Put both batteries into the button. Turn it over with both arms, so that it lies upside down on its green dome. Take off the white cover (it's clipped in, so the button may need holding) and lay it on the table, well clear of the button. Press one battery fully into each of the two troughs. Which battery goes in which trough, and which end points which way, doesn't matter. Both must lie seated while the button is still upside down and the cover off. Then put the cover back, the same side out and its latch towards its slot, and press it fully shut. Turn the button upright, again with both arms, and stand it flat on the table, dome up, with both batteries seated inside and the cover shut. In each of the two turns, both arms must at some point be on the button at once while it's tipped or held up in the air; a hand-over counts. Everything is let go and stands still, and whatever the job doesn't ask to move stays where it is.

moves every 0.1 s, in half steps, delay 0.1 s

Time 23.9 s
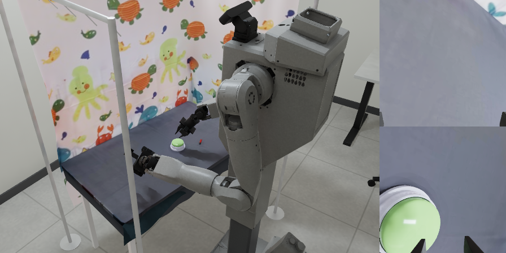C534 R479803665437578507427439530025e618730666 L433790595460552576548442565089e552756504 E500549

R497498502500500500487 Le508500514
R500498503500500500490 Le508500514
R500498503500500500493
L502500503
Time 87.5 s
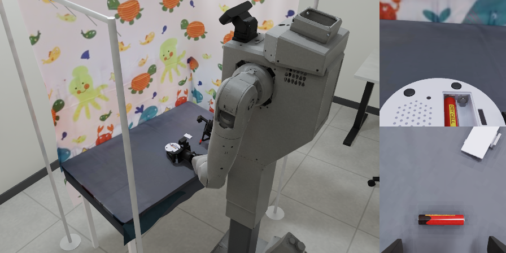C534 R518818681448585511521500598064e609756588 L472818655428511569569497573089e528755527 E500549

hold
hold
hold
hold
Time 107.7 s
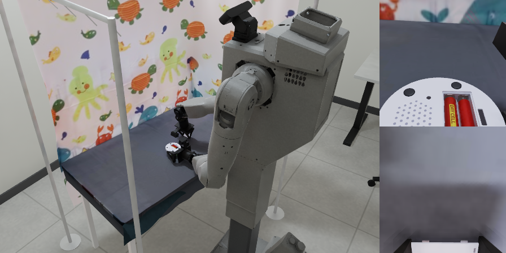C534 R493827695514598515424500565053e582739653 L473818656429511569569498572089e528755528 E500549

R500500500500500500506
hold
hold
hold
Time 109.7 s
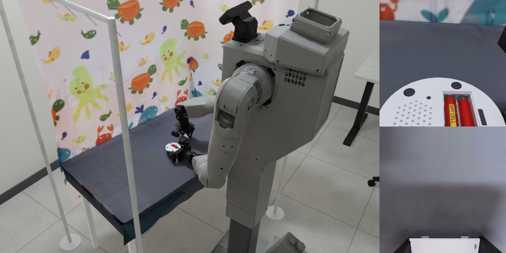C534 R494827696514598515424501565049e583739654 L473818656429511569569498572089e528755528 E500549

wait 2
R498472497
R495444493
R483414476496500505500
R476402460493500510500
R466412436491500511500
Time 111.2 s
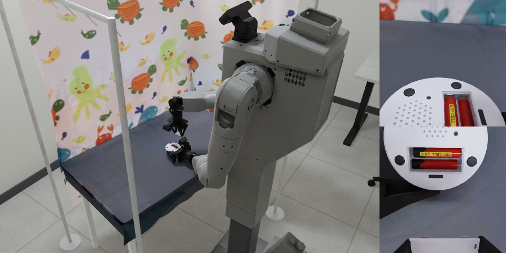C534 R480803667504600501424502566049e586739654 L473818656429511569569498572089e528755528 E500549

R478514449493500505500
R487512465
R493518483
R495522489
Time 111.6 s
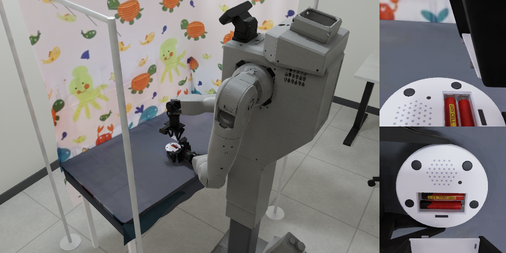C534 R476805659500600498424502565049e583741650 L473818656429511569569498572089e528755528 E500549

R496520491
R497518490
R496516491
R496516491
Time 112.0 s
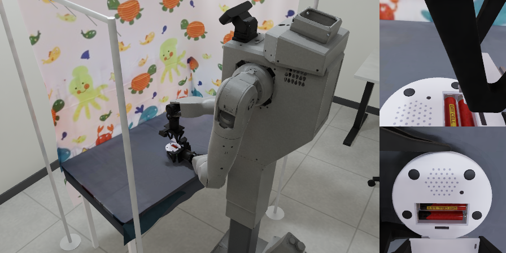C534 R476808658500600498425501566049e582742648 L473818656429511569569498572089e528755528 E500549

R496516491
R496514491
R498510494
R498504497
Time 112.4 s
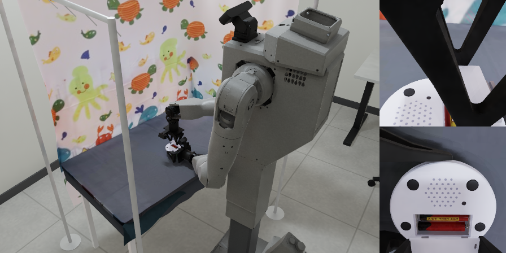C534 R475811657500600498425502566049e582743646 L473818656429511569569498572089e528755528 E500549

hold
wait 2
R499506496
R499512496
R501516494
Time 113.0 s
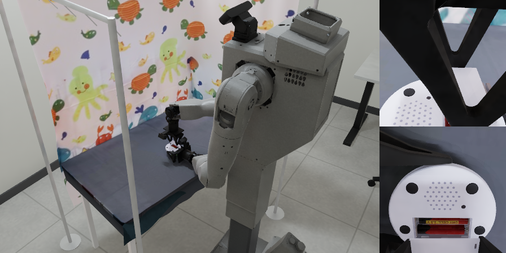C534 R475812657500600499425501566049e581743646 L473818656429511569569498572089e528755528 E500549

R503514493501500502500
R502512496
R503512498
R500506500
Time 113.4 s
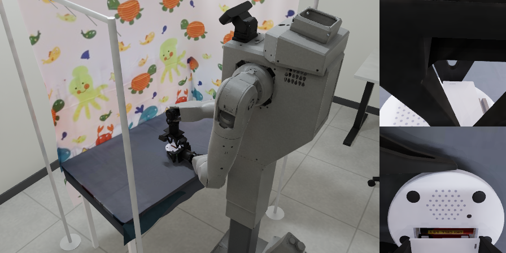C534 R475815656499600499425500566049e582744645 L473818656429511569569498572089e528755528 E500549

hold
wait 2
R498504501
R498508501
R500508500
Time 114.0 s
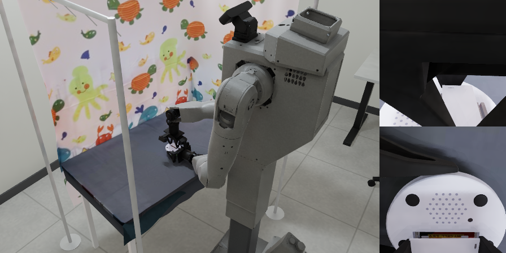C534 R475815656499600499425500566049e582744644 L473818656429511569569498572089e528755528 E500549

R500508500
R504506502
R506504505
R504506502
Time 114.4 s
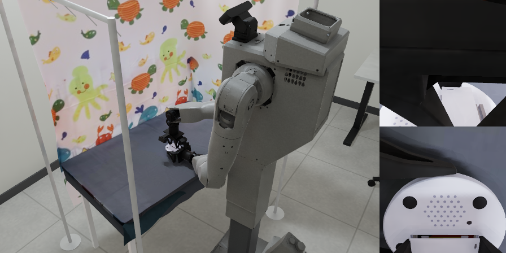C534 R475816656499600499424500566049e581744643 L473819656428511569569498572089e528755528 E500549

R500510497e498508484
R502512496e496508481
R503516493
R502512499
R503508500
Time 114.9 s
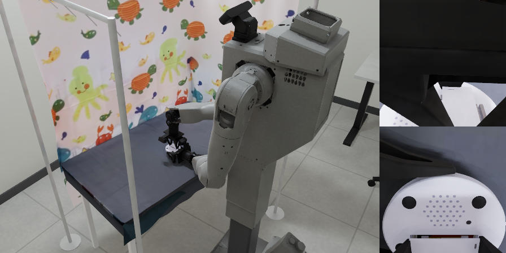C534 R475817656499600498425501566049e581745642 L472819655428512569569498572089e528755528 E500549

R503506500
R503504500
hold
hold
R501502502500500500514
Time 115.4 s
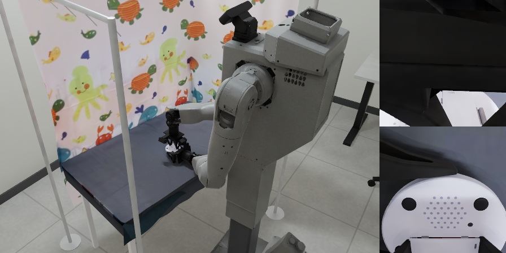C534 R475818656499600498425501566049e581745642 L472819655428512569569498572089e528755528 E500549

R501502502500500500514
R503502498499500498509
R507502495
R505502497
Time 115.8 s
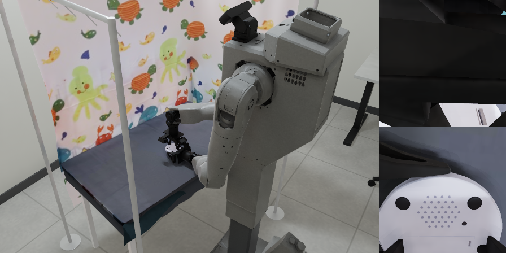C534 R474818657499600499425500566061e581745642 L472819655428512569569498572089e528755528 E500549

hold
R504488502
R506476508
R503472508
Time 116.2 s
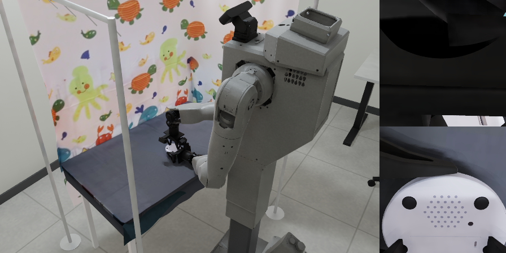C534 R475817656500600498425502566061e581745642 L472819655428512569569498572089e528755528 E500549

R495470511
R491478509502500503495
R490486507502500503495
R490490507502500503490
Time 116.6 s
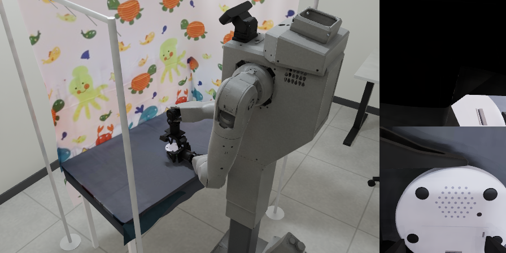C534 R477815656501600497425502566058e583745643 L472818656428511569569497572089e528755528 E500549

R491490509502500503490
R491490509502500503490
R490488507502500503490
R492492506501500502490
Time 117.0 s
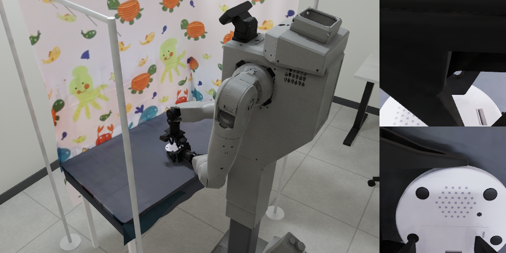C534 R477815656500600497424502565042e583745643 L472818656428511569569497572089e528755528 E500549

R495496503501500502495
R498498504
hold
hold
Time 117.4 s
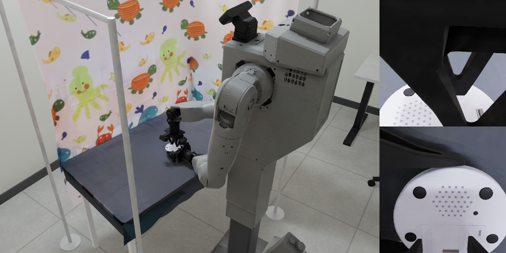C534 R476814656500600498424501565034e583744643 L472818656428511569569498572089e528755528 E500549

hold
R502504499
R503508498
R503514498
R502516499
R500518497
R502520496
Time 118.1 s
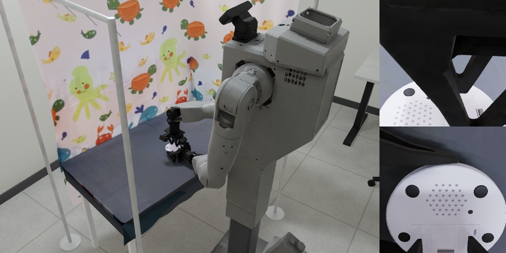C534 R476815657499600499424500565034e583745643 L472818656428511569569498572089e528755528 E500549

R500514493
R500514490
R500518493e495508479
R500514493e496508481
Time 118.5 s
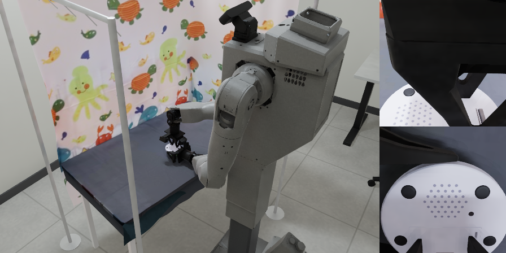C534 R476817658499600499424500565034e582745642 L472819655428512568569498573089e528755528 E500549

R502514489
R501508494
R502508496
R502508496
R501508494
R502508496
R502508496
R500506497
R500506497
R502506496
R502506496
R502506496
R502506496
R500506497
R500506497
R499498506 L500500500500500500490
R495490513
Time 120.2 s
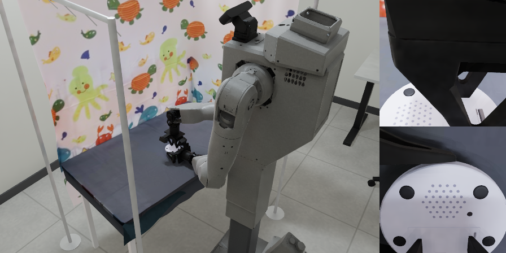C534 R476817657499600499425500566034e582746641 L472819655428512568569498573089e528755528 E500549

R487476527499496516500
R482464537496494532500
R490458541496494540500
R504464539496492535500 L499504498
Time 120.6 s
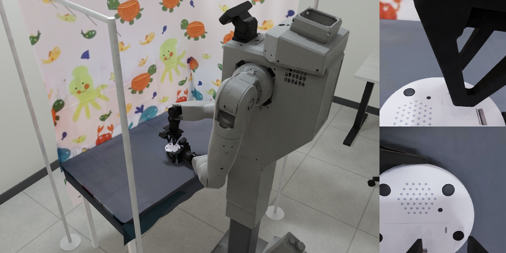C534 R471811663480598497423486562034e587746641 L472818655428511568569497573088e528755527 E500549

R507464527494490533500 L503498493
R503456522496490535500 L503490488
R507450517495492538540 L504482478508504487490e491506450
R517450513495492538540 L503478470517508473490e493508431
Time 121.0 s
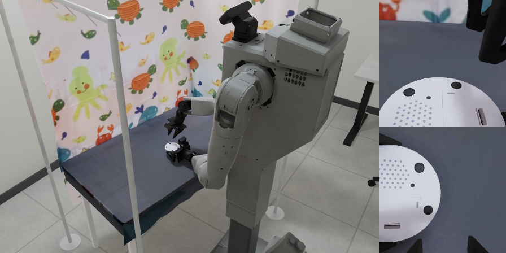C534 R470804667457590492425470558041e597747641 L472817655429512569569496572088e528755525 E500549

R531460495496490535540 L497478465521510468490
R535466480496490535522 L493478463521508468490
R537474466496490535510 L491476467522508469490
R539482458496490535500 L490472473522508469490
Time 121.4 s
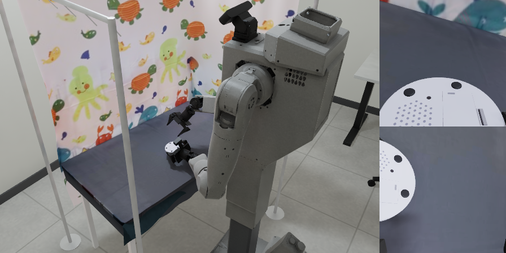C534 R473795667434574487433450555089e612748638 L472813650437517576570470565088e527756513 E500549

R538488453496490535500 L487472472521508468490
R535490453494490533500 L487470475522508469490
R528492450494490533500 L485470476522508469490
R521492450494490536500 L483474476521508470490
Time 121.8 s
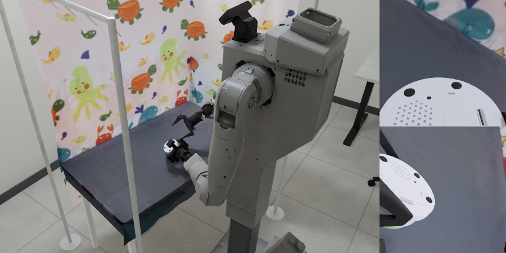C534 R479792657418553479445436553089e624748631 L470807646447519583563444553088e526756503 E500549

R514496448495490538500 L481474477521508470490
R508498450496490535500 L479474478522508469490e507498475
R494504450496490535500 L479474481521508468490e508500480
R479502454496492535500 L479476481521508468490
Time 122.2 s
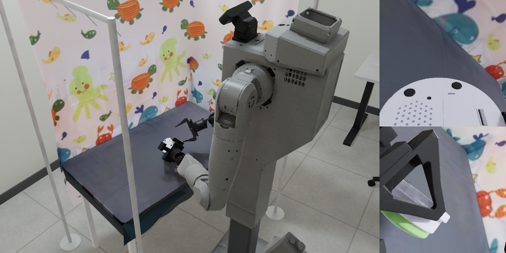C534 R481790648408527472462424552089e629749625 L465802641456517588551424540088e525755498 E500549

R472504464496490535500 L485472486522510469490
R465496478495490538500e450510509 L480472485522508469490
R474494499498494521500e468502528 L473472483522506469490
R487496509 L477474485519508472490
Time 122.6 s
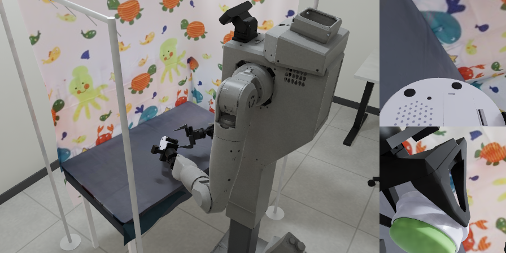C534 R477791639406501466479419555089e624751622 L462797639466512593532409524088e525755495 E500549

R497488517 L487482492512506482490
R500494510 L488484494511504487490
R500496503e506490533 L489482495512504486490
R498496501e508488539 L489482495511504485490
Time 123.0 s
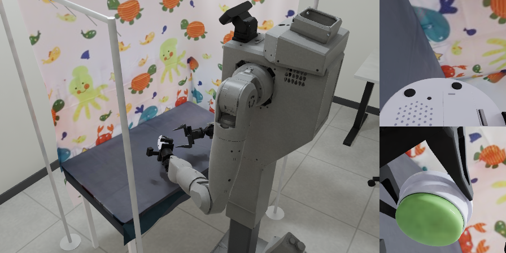C534 R476791641406500466480418554089e622751625 L459794637471509595520403515088e524755494 E500549

R502500506 L488486494510502486490e506502505
R496492515 L490488497509502491490e509502506
R496494501 L500488500513502483490
R498500494e506490530 L512488506519506472490
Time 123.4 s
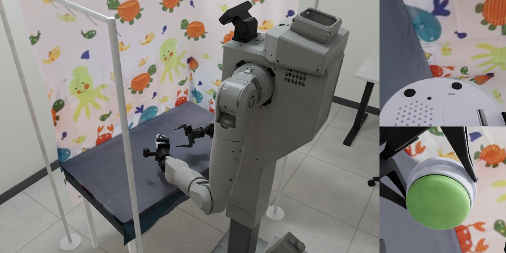C534 R476791642406501466479418553089e623749628 L456792635474505596511401508088e524755494 E500549

R501504494e507488534 L511490505515506480490
R503504505 L501496502505502494490
R500496514 L497496500
L496496498
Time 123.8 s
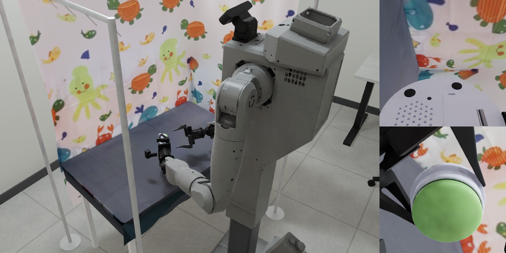C534 R476790642406501465479418553089e624748632 L459791637478501597499400501088e526755496 E500549

R501504494 L496496498
R501504492 L496496498
L497496500
hold
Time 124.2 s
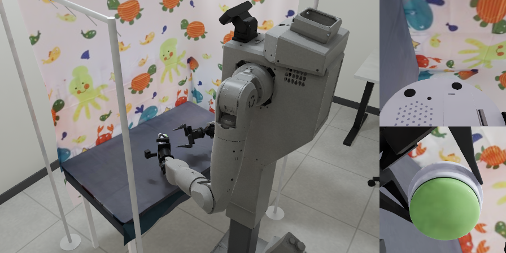C534 R476791641406501465479418553089e624748632 L459791636478501597500400501088e525755496 E500549

hold
hold
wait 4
R474500491498500504500
R454502484497500507500
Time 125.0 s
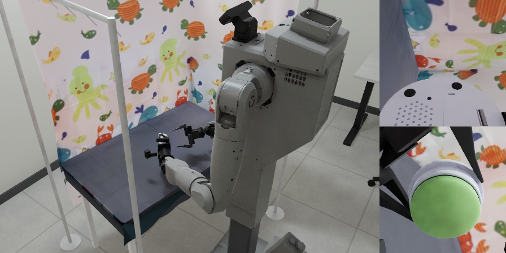C534 R475791641406501466480418553089e622748632 L459791636478501597500400501088e525755496 E500549

R450500484497500507500
R456494480e463504507
R465498486e474500516
R475502496
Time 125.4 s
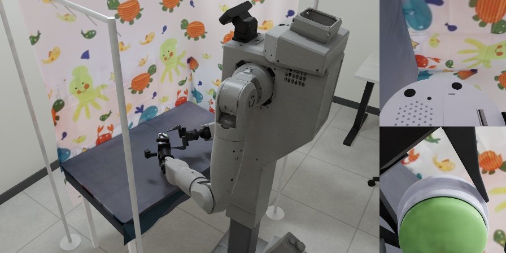C534 R466791635407497464481418555089e615750632 L459791637478501597500400501088e525755496 E500549

R480500507
R481498501
R485500496
R483500493e488498514
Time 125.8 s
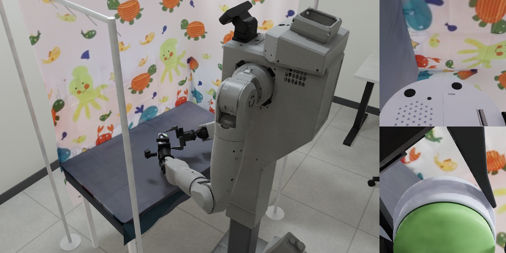C534 R464790637406497465482418554089e613750633 L459791636478501597500400501088e525755496 E500549

R484502494e487496517
R490500497
R495500506
R495504503
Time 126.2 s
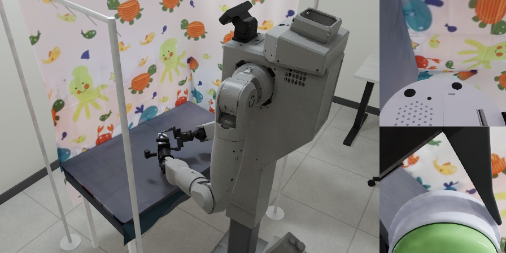C534 R461790635406497465483418554089e610750634 L459791636477501597500400501088e525755496 E500549

R497504502
hold
hold
R500504500
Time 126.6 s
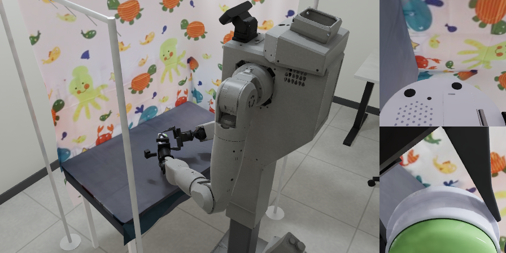C534 R461790635406497465482418554089e610749634 L459791636477501597500400501088e525755496 E500549

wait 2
R498506501
R497508502
R497506502
R497504502
R498504501502502499495
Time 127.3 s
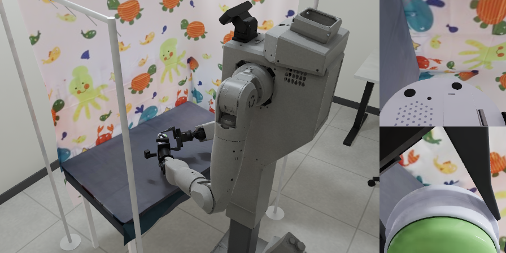C534 R460790635407497465482418555089e609750634 L458791636477501597500400501088e525755496 E500549

R500504500502502499495
R500502500500500500492
R500500497500500500492
R499498498500500500492
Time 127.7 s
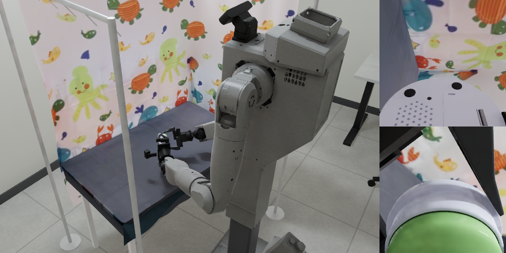C534 R460791636406498465482418554080e609750634 L459791636477501597500400501088e525755496 E500549

R499498498500500500492
R499498498500500500495
R500500500500500500495
R500500500500500500506
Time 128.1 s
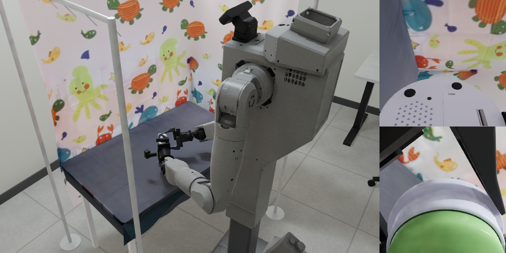C534 R460791636406498465482418554078e609750634 L459791636477501597500400501088e525755496 E500549

hold
hold
hold
R500500500500500500514
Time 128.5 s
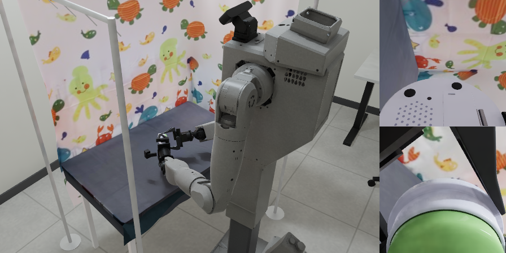C534 R460791636406498465482418554078e609750634 L459791636477501597500400501088e525755496 E500549

R500500500500500500505
hold
hold
hold
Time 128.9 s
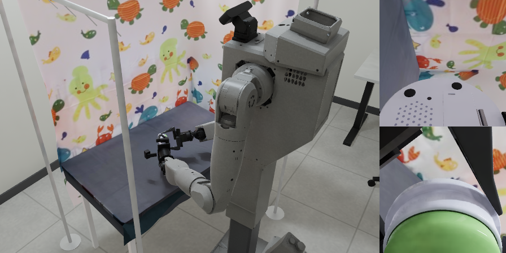C534 R460791636406498466482418554083e609750634 L459791636477501597500400501088e525755496 E500549

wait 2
R500498497
R501498494
R499496496500500500495
R500496497500500500495
R499496498498500501492
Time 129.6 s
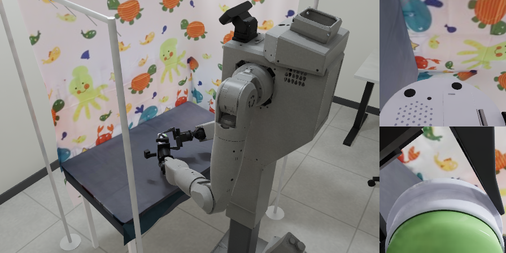C534 R460791636406498466482418554079e609750634 L458790636477500597500400500088e525755496 E500549

R499496498500500503492 L500504500
R499498498501500502495
R500496500498500501495 L500504500
R500498500498500501506 L500504500
